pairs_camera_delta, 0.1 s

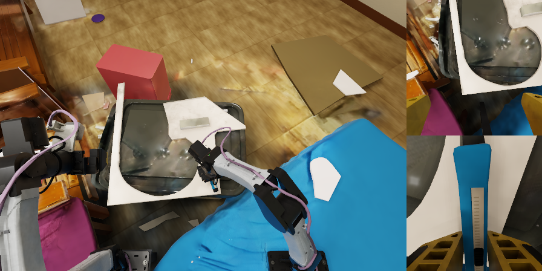R 32 169 888, -1 37 93, 95 -28 12, 21. L -342 64 596, 1 -1 100, 100 -1 -1, 94. Camera 878, -1 -47 -88

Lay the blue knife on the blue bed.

R: position x=+5 y=-10 z=-31 rotation rx=+0.6 ry=-0.6 rz=+0.3 grip=-17
